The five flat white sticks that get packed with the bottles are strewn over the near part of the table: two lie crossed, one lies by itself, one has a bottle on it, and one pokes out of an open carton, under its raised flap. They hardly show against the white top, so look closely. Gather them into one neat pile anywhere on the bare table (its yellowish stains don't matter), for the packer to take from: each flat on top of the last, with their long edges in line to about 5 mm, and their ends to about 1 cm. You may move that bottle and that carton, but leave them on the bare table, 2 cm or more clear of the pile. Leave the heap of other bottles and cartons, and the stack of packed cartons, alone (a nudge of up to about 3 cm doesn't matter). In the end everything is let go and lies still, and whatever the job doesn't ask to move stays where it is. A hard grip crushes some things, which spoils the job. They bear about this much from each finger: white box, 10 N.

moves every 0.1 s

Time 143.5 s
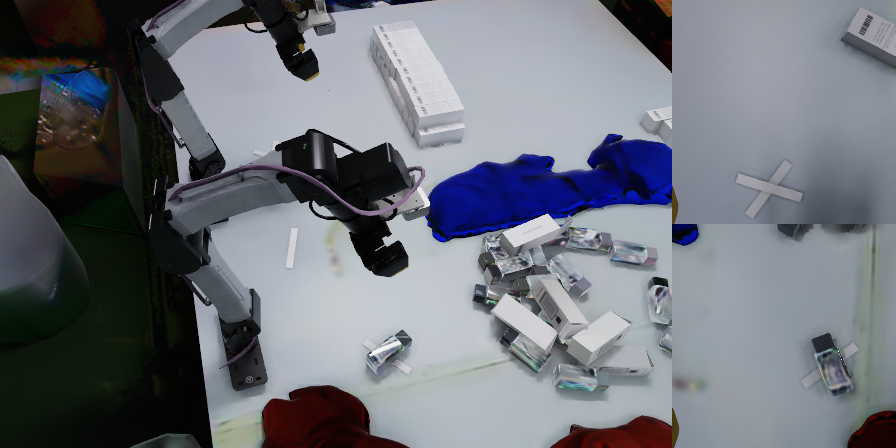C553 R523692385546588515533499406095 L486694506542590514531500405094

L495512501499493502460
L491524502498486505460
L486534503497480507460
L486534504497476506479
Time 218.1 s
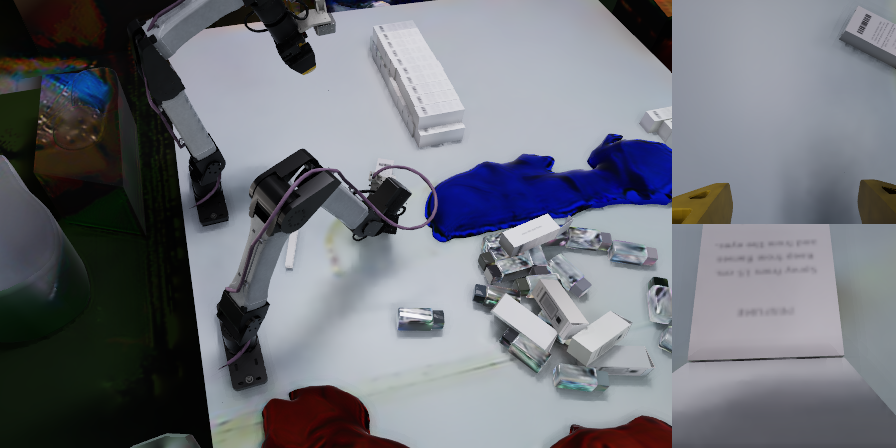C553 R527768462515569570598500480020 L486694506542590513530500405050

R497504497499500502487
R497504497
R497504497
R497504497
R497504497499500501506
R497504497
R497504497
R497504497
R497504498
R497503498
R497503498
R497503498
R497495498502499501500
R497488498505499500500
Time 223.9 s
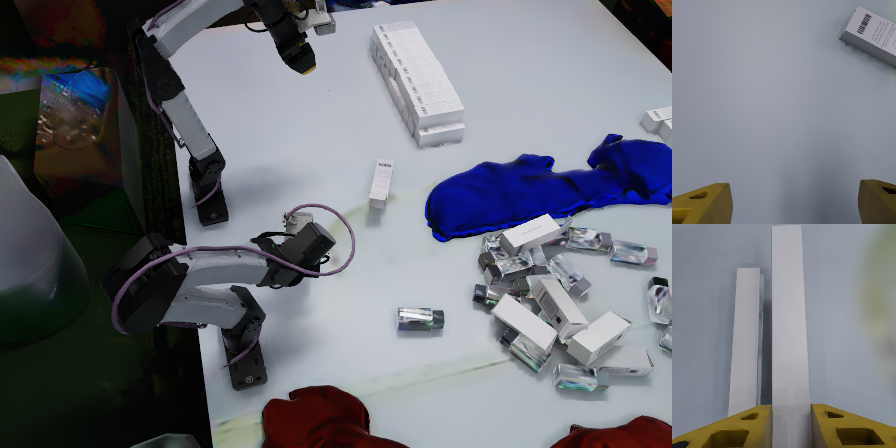C553 R482757425504570571600500494015 L486694506542590513530500405050

hold
hold
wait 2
R492505501
R486510501
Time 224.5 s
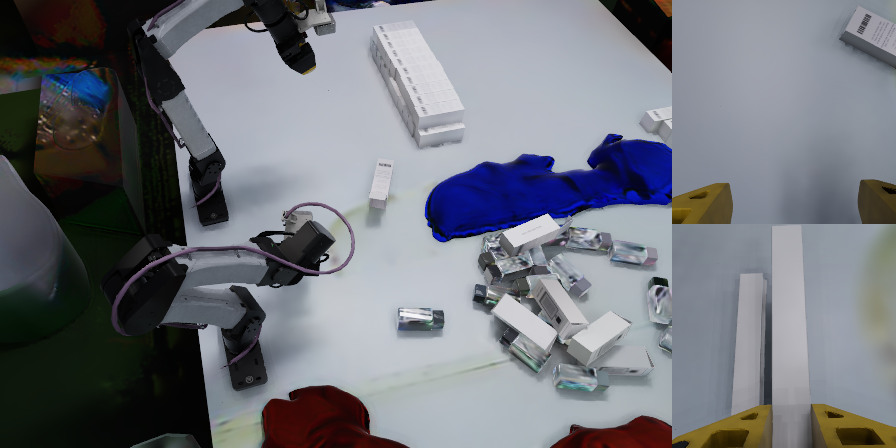C553 R480756426503569572600500495015 L486694506542590513530500405050

R487511500
R489516496498502501500
R492516496497504501500
R492516496497503500500
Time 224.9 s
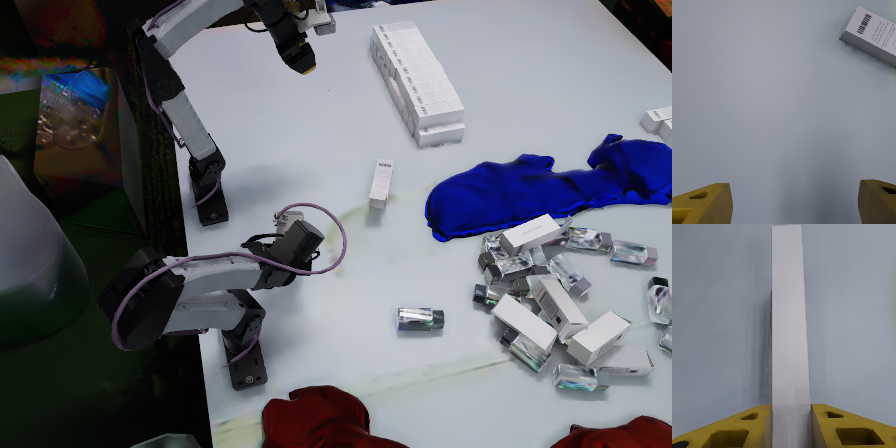C553 R476758427501569573600501497015 L486694506542590513530500405050

R493515496497504500500
R498513495498504499500
R500514495498504499500
R503516495497504499500
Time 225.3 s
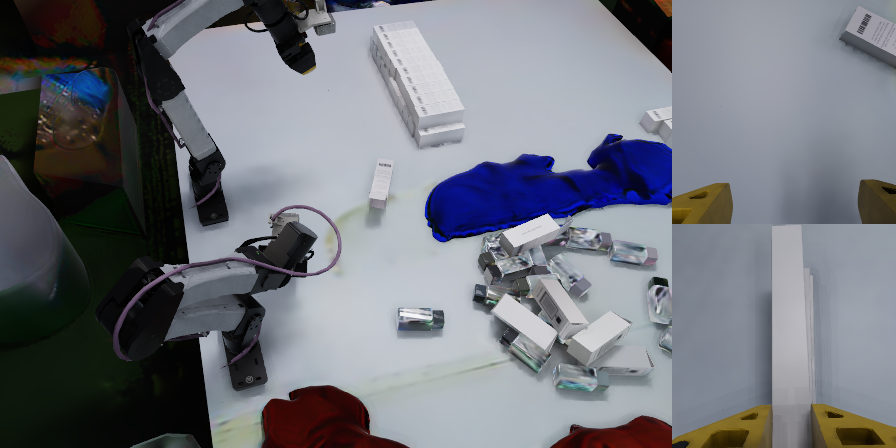C553 R474760427502568573600501496015 L486694506542590513530500405050

R502516495497503499500
R503514496498502499500
R502514495498502499500
R502512495498502499500
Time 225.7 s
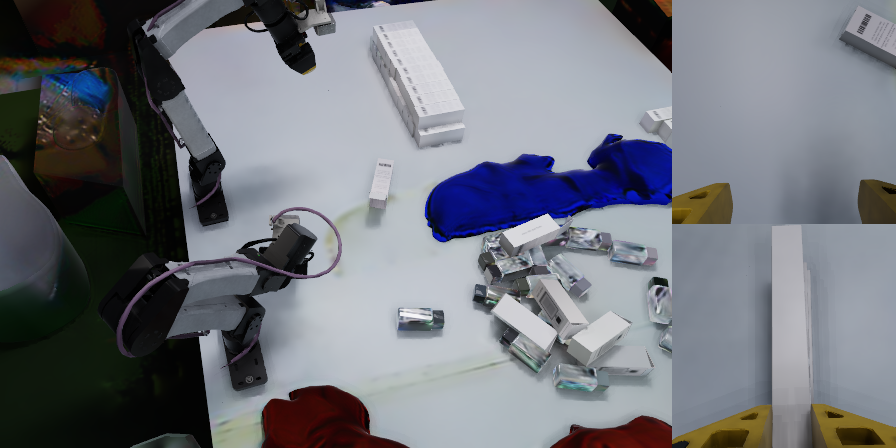C553 R474761427503568573600500496015 L486694506542590513530500405050

R501510495
R501509496498502499500
R501509495497502500500
R501508495497502500500
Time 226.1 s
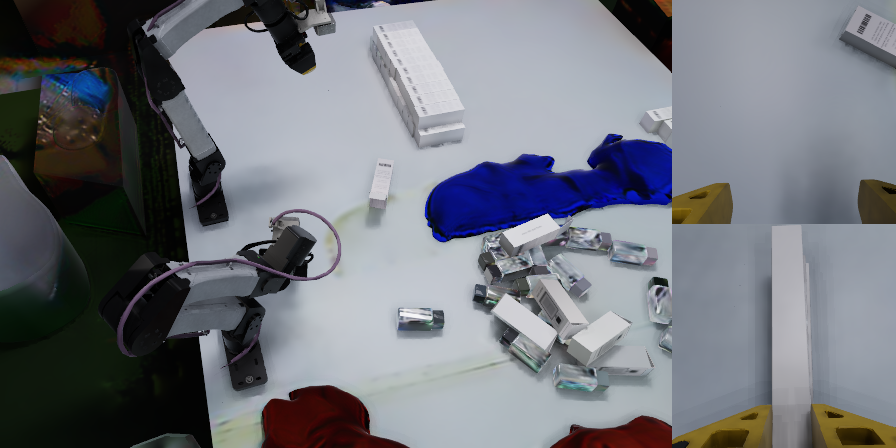C553 R475763426504569573600500495015 L486694506542590513530500405050

R501505497
R501503498
R501502499
hold
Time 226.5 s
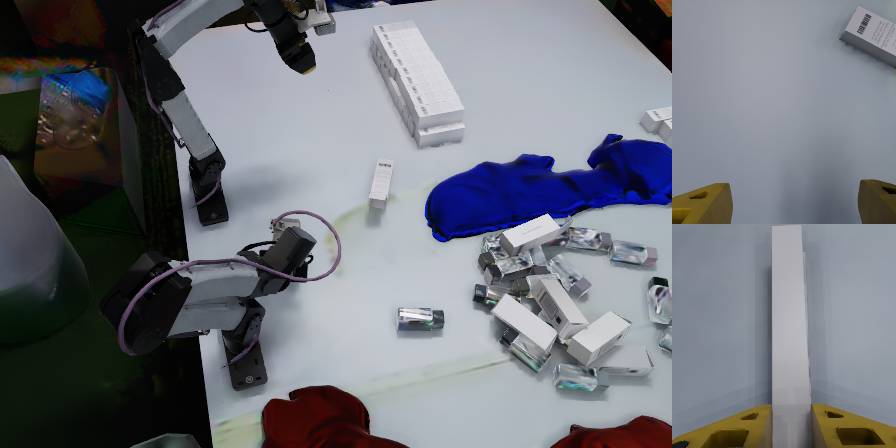C553 R475764426505570571600499494015 L486694506542590513530500405050

hold
hold
hold
R499500500500500500514
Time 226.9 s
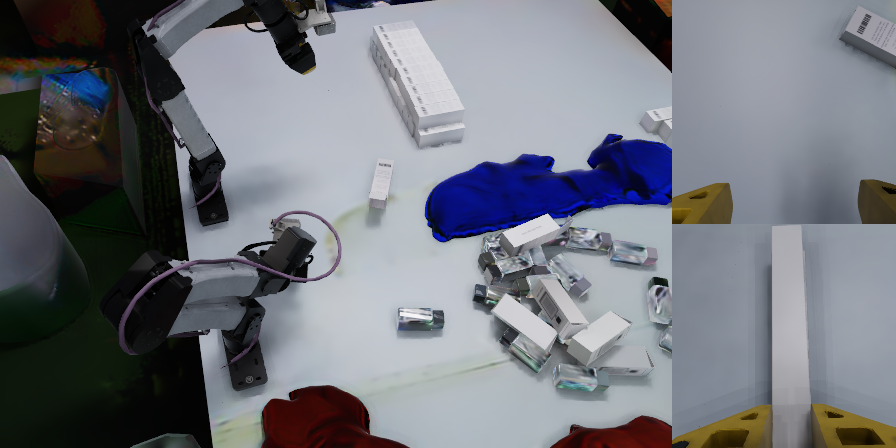C553 R475764426505570571600499494017 L486694506542590513530500405050

R499500500500500500514
R500500500500500500509
hold
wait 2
R500489500
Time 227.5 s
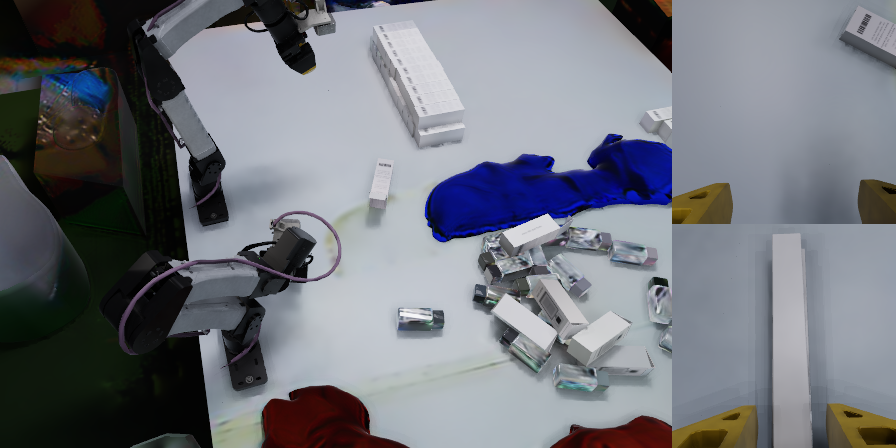C553 R475764426505570571600499494028 L486694506542590513530500405050

R500479500
R500471500493500501522
R501465500487500502522
R498469497480500503512
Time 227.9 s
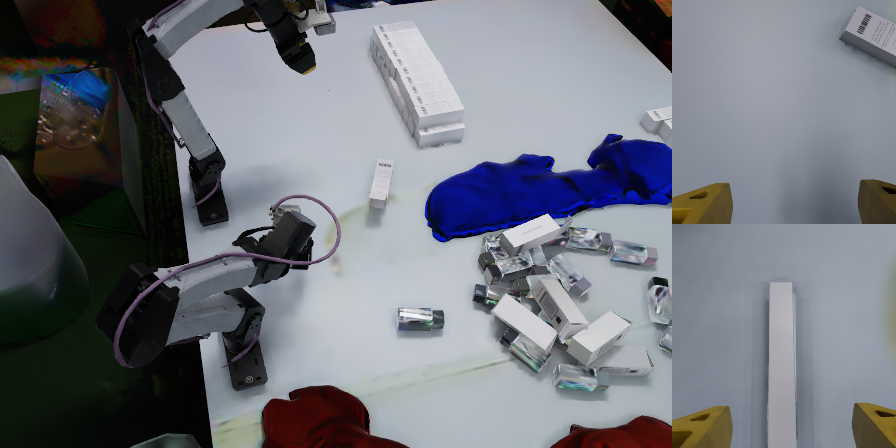C553 R476755428506570571600496495049 L486694506542590513530500405050

R495478490475501506500
R494482485472502506500
R496480483472503505500
R496487484479503504500
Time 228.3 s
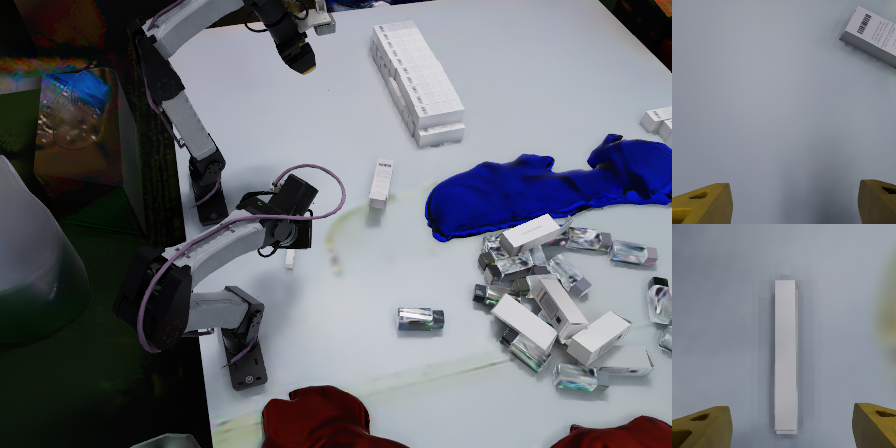C553 R476745428503585552600499496049 L486694506542590513530500405050

R496497484485503503500
R495503485490502502500
R496502490494501501500
R497499495496500501500
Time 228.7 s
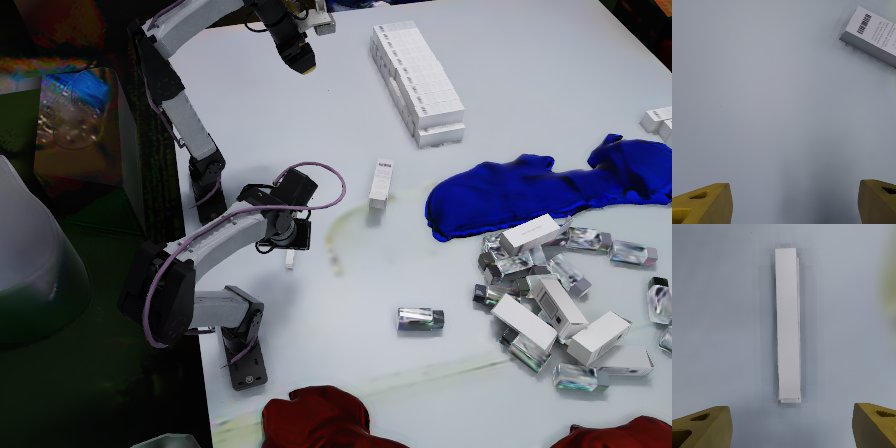C553 R475745425502590544600501494049 L486694506542590513530500405050

R498498497
R499497499
R500497500
hold
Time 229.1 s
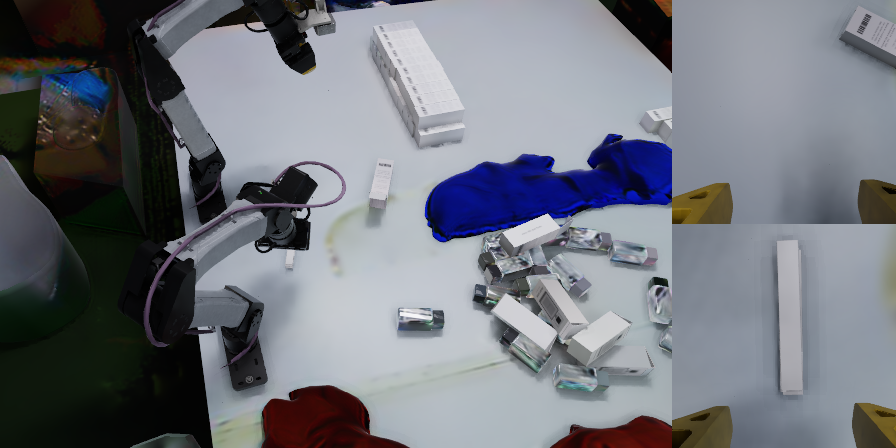C553 R475745424502591542600501494049 L486694506542590513530500405050

hold
hold
hold
hold
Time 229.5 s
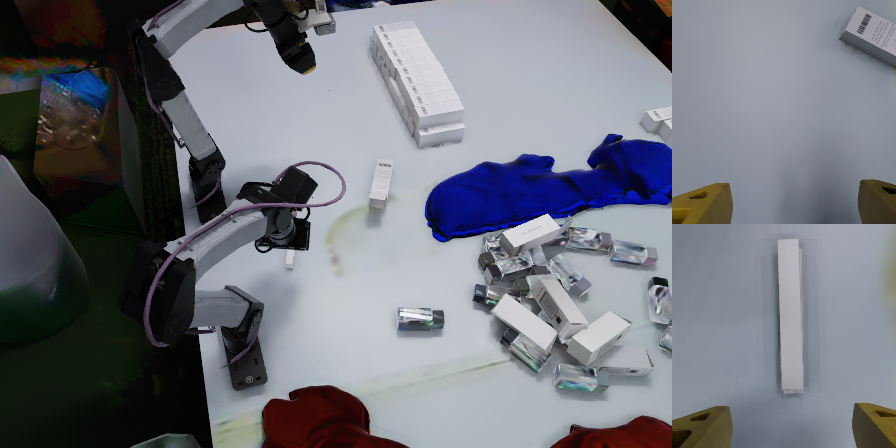C553 R475745424502591542600501494049 L486694506542590513530500405050

hold
hold
hold
hold
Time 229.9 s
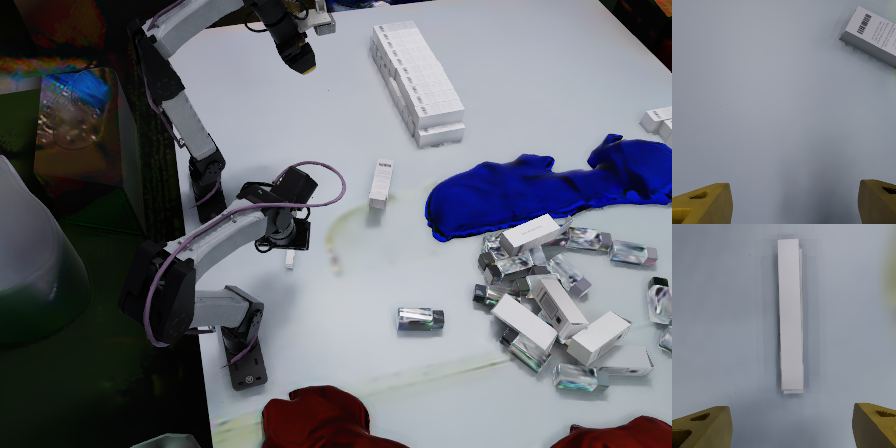C553 R475745424502591542600501494049 L486694506542590513530500405050

hold
hold
hold
hold
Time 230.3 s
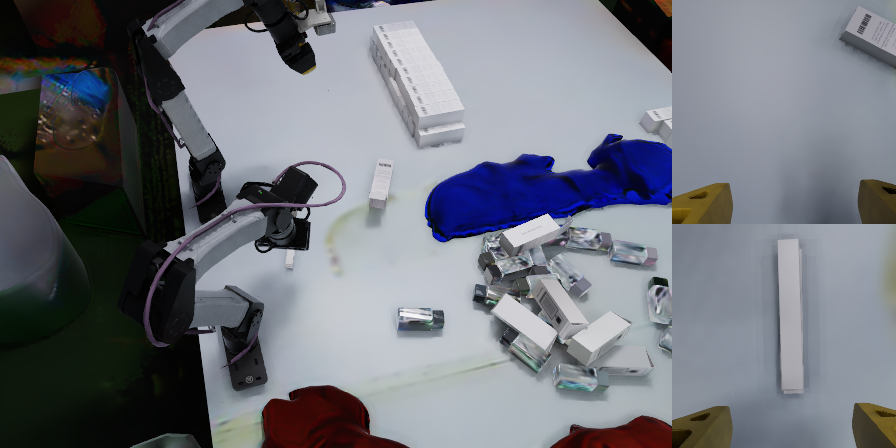C553 R475745424502591542600501494049 L486694506542590513530500405050

done
